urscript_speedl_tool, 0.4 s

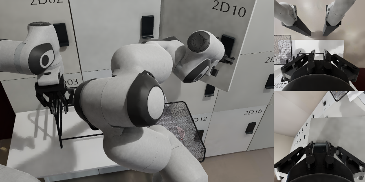R 345 666 916, 48 63 61, -79 0 62, 49. L -288 744 703, 2 99 -16, -98 -1 -18, 36. Camera 1063, 0 68 73, 100 0 0

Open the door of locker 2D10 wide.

speedl(in_tool([0.010, 0.001, -0.009, 0.03, -0.01, 0.03]), a=5) # right
rq_move(228) # right
speedl(in_tool([0.000, 0.000, 0.000, 0.00, 0.00, 0.00]), a=5) # left
rq_move(147) # left
